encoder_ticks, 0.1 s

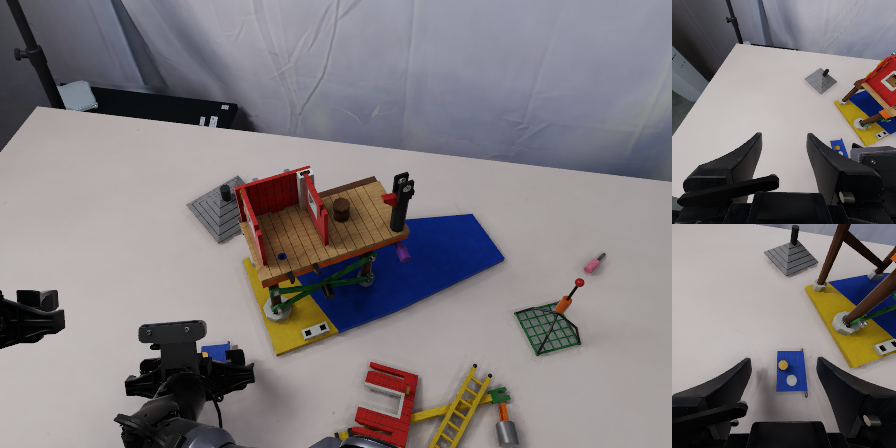R joints 78 138 -98 -57 48 99, 249 181 32, 69 16 -70, 25 -97 3, 85. L joints 26 43 -31 -18 43 25, 212 347 214, 70 11 -71, 16 -99 0, 58. Camera -16 -55 734, 60 10 -79, 16 -99 0
2939,3619,938,1400,2600,3179,85,2342,2537,1699,1838,2538,2330,58

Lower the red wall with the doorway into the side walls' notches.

2939,3546,991,1461,2629,3146,86,2342,2537,1699,1838,2538,2330,58
